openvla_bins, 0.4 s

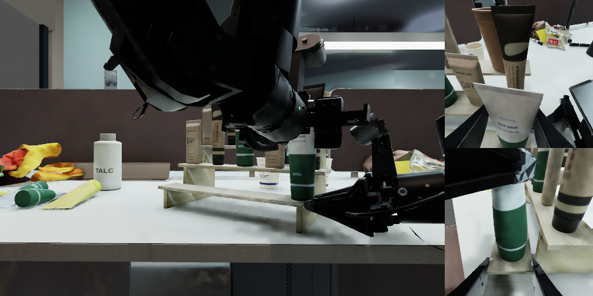R 135 76 354, -82 16 55, 56 1 83, 49. L 114 -17 369, 51 18 84, 85 1 -52, 45. Camera 116, 0 -100 0

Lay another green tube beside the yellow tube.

128 128 128 128 128 128 121 125 123 124 128 130 130 112
